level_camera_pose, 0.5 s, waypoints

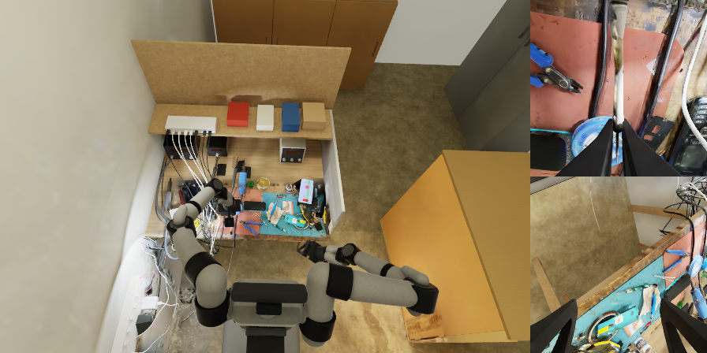R 203 1229 348, -53 82 21, -77 -57 29, 67. L -134 1308 560, 1 100 -9, -100 0 -7, 7. Camera 1369, 2 86 51, 100 -3 0
R551807337447582521423443529067 L467827390501600491400500493007

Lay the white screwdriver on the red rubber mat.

R551807337447582521423443529068 L461837389500599490400500496000
